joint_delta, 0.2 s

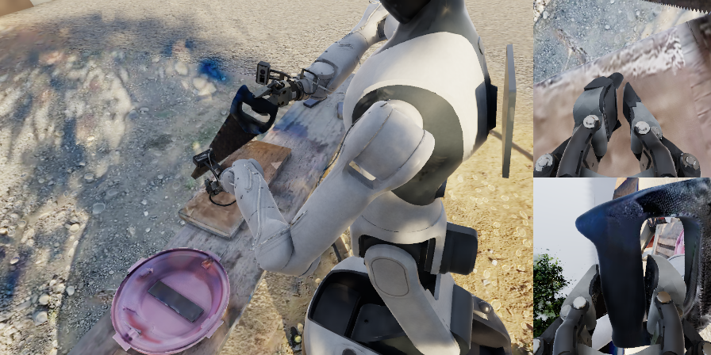R joints 21 -34 -38 -125 68 -25 -11, 398 1 370, 47 88 1, 16 -7 -99, 41. L joints 56 -64 -38 -86 51 23 -34, 525 93 56, 70 -25 -67, -33 -94 1, 0. Camera -40 757 849, 35 -66 -66, -88 -47 0

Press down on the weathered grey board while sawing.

R500501499499500499500459 L503498502512497494503500
